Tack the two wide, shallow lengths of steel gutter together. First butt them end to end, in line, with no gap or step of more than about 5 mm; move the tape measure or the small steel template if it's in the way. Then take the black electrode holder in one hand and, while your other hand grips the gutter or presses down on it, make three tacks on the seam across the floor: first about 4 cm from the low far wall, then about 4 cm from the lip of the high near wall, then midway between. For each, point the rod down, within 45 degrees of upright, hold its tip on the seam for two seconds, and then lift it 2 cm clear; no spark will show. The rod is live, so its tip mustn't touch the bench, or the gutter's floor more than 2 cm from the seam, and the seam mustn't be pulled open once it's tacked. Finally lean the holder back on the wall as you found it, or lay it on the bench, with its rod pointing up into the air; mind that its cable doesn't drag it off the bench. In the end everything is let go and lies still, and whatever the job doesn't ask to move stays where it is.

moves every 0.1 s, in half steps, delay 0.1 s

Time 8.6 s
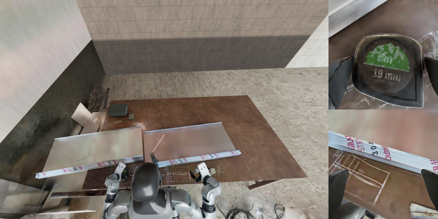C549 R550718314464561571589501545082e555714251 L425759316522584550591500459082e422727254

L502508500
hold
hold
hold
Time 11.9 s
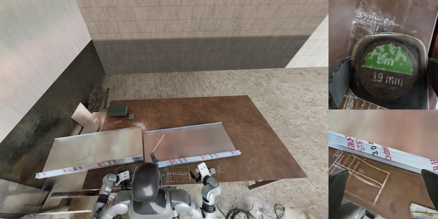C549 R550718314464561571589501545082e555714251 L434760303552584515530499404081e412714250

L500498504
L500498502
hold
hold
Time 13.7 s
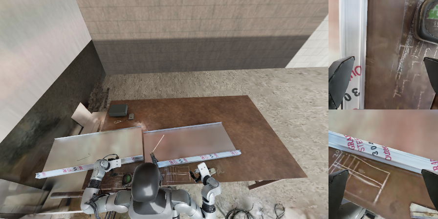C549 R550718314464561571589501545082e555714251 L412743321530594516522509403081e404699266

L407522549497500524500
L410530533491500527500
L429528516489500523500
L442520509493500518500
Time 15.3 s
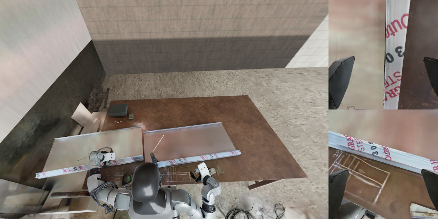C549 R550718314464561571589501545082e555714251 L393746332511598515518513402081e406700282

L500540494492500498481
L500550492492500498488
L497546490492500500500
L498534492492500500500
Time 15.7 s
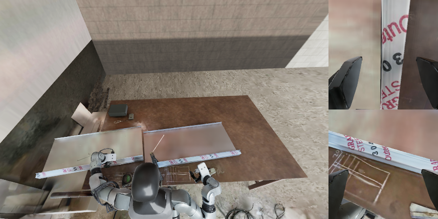C549 R550718314464561571589501545082e555714251 L393752332513599511518509402063e408702284

L498524496
L498512496
L498506496
hold
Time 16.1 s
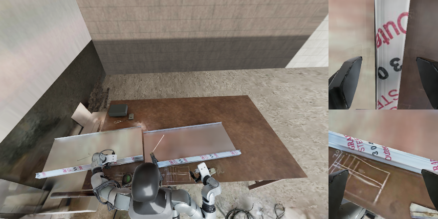C549 R550718314464561571589501545082e555714251 L393756331513599509519506402063e409704286

hold
L500502500500502500460
L500502500500502500460
L500502500500502500460
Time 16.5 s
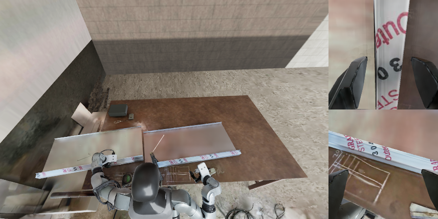C549 R550718314464561571589501545082e555714251 L393756331513599509518506402041e409704286

L500500500500500500468
L500500498498500500471
L500500498498500500471
L500500498500500500471
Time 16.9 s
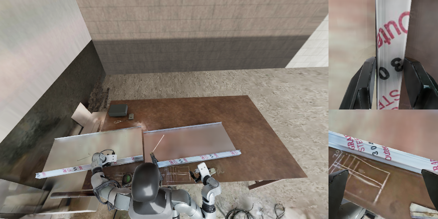C549 R550718314464561571589501545082e555714251 L393756331513599509518506402029e409704286

hold
hold
hold
hold
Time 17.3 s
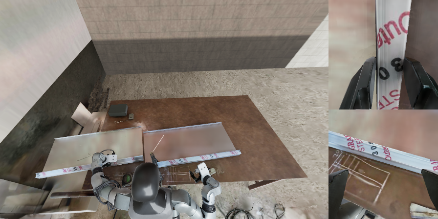C549 R550718314464561571589501545082e555714251 L393756331512599508518506402029e409704286

L502500492
L503500486
L505500482
L505498482
L505498482
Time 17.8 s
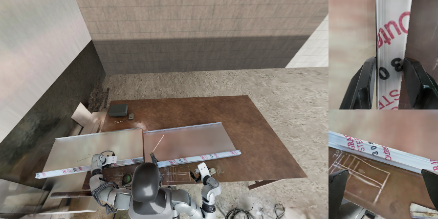C549 R550718314464561571589501545082e555714251 L393756328512599508516506402029e407703282

L505498482
L505498484
L505498484
L505498484e491476480
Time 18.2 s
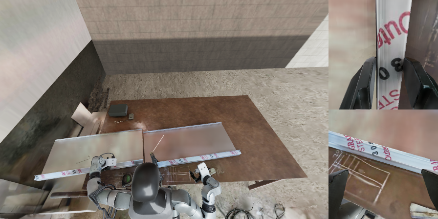C549 R550718314464561571589501545082e555714251 L394756324512599508516506402029e405702277

L505498482e491472480
L505498484
L505498488
L504498492
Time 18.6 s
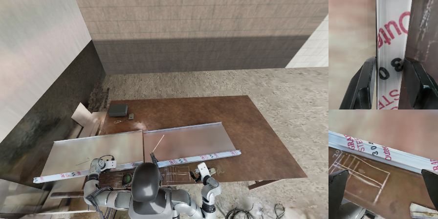C549 R550718314464561571589501545082e555714251 L394756320512599508516505402029e404698274

L504498492
L502498492
L502498492
L502498496
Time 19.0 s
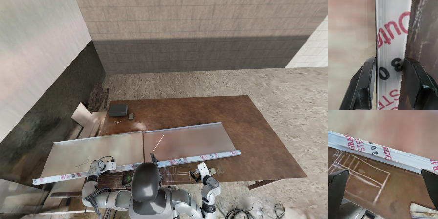C549 R550718314464561571589501545082e555714251 L395756318512599508516506401029e404696272

hold
L498498502
L498498504
L498498504
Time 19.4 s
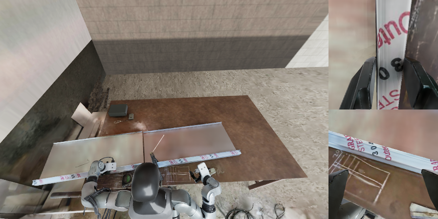C549 R550718314464561571589501545082e555714251 L395756317512599508516506402029e403695271

L498498504
L500498504
hold
hold
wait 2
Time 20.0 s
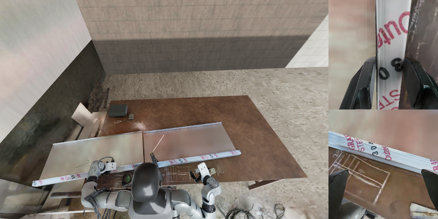C549 R550718314464561571589501545082e555714251 L395756317513599508518506402029e403695271

hold
L500500496500502502490
L504498492500504502490
L505498490
L506498492500506500490
L510498493500506500490
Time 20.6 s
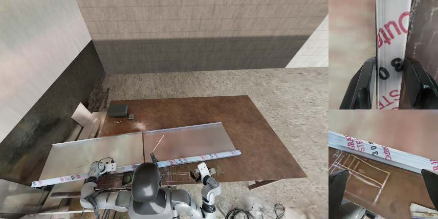C549 R550718314464561571589501545082e555714251 L396756316513599508517506402029e403694270

L510498493500506500490
L508498496
L506498500
L504498500
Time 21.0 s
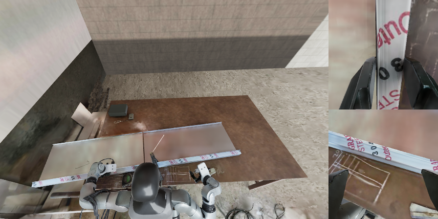C549 R550718314464561571589501545082e555714251 L396756315513599508517506402029e403692269

L504498500
L504498500
hold
hold
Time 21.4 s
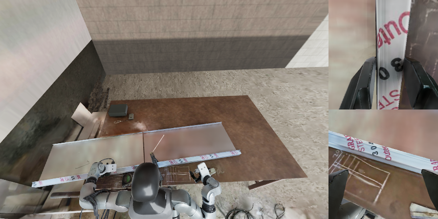C549 R550718314464561571589501545082e555714251 L396756315513599508517506402029e403692269

hold
hold
hold
hold
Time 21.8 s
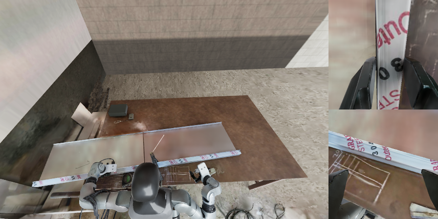C549 R550718314464561571589501545082e555714251 L397756315513599508516506401029e403692269

hold
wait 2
L504500502
L508502504500502500490
L506502504
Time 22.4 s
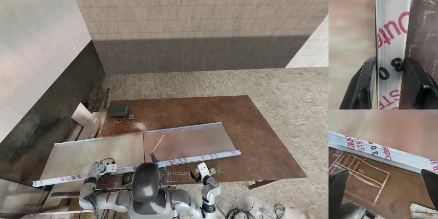C549 R550718314464561571589501545082e555714251 L397756315513599508515506401029e403692269

L506504502
L510506501500502500490
L510506501
L508506502
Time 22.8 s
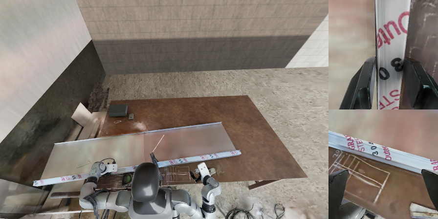C549 R550718314464561571589501545082e555714251 L398756315512599507515505401029e403692270

L508506500
L508506500
L508506500
L508506500
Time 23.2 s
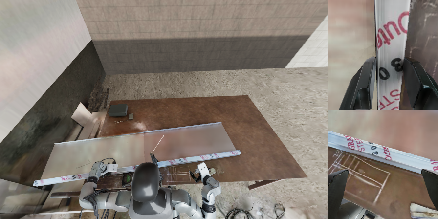C549 R550718314464561571589501545082e555714251 L398756315512599507514505401029e403692270

L508506500
L508506500
L508506500
R489508521498488500500 L508506500
R480516541496476498500 L508506500
R463520552494464500500 L508506500
R451522549492456502500 L508506500
R412520547491454511500e523482557 L508506500
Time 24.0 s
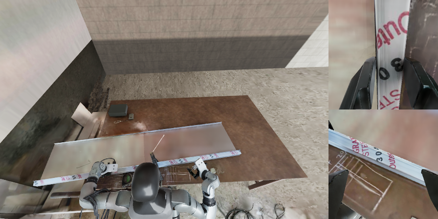C549 R545720320453562563581502558082e558713257 L398756315512599507514505401029e403692270

R380518545491454519500e514490569 L508504500
R356520536489472523500 L508506500
R355524530487494523500 L508506500
R373530519487508515500 L508506500
